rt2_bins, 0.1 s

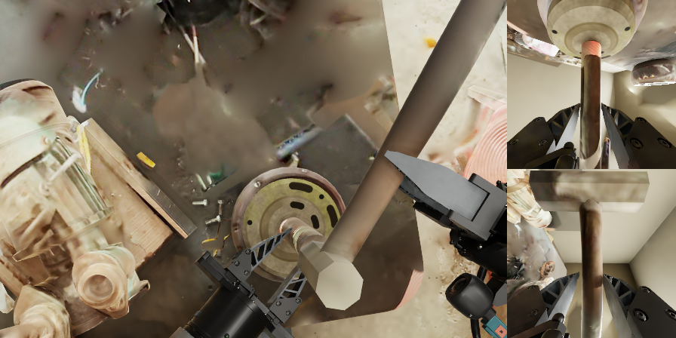R 416 -191 412, 65 76 2, -2 -2 100, 32. L 333 -125 203, 56 -77 -31, 81 58 1, 33. Camera 431 -73 866, -1 -2 -100, -16 -99 2

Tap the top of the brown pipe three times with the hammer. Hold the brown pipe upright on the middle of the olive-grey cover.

0 128 128 128 128 128 128 255 128 128 126 128 128 128 255
